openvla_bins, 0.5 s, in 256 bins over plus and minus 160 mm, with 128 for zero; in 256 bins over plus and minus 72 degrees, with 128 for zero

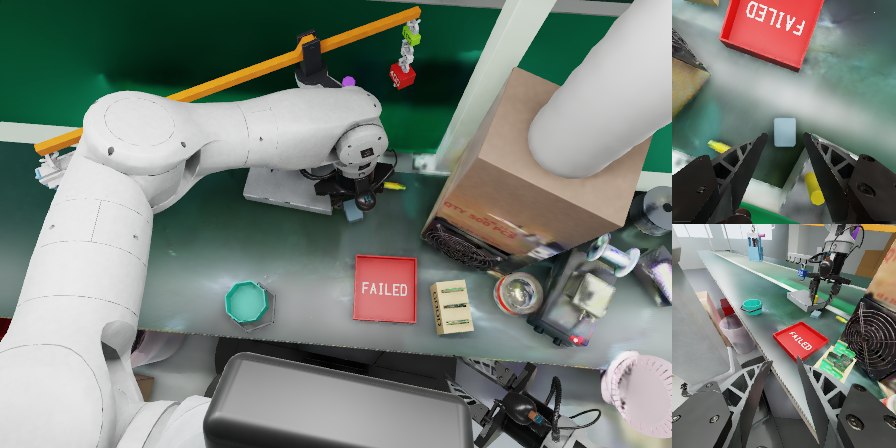R 195 238 733, -66 -39 64, 64 -74 21, 36. L 39 -41 898, 4 41 91, -96 27 -8, 51. Camera 907, 0 -28 -96

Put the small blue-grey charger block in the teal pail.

128 128 128 128 128 128 112 128 128 133 128 128 128 157
